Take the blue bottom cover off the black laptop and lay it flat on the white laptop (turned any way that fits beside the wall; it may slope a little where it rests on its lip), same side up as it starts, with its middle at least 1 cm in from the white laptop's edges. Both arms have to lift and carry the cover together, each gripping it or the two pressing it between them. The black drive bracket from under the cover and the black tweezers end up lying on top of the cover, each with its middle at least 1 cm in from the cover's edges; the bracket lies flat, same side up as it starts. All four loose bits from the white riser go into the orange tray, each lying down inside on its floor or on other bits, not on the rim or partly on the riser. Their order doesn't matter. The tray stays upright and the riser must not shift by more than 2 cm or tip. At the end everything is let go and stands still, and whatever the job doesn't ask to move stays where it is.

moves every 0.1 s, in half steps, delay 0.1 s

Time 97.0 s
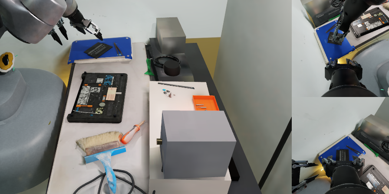C540 R442640512532583546582500443093e436562390 L411647515536593496460512409040e297549509

hold
hold
hold
hold
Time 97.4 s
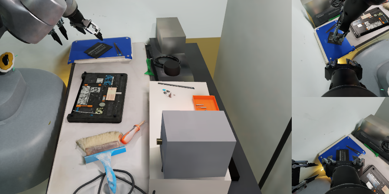C540 R442640512532583546582500443093e436562390 L411647515536593496460512409040e297549509

hold
hold
hold
hold
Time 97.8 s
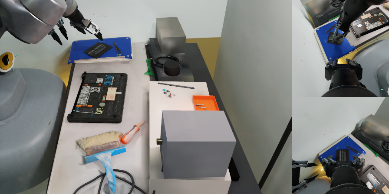C540 R442640512532583546582500443093e436562390 L411647515536593496460512409040e297549509

done
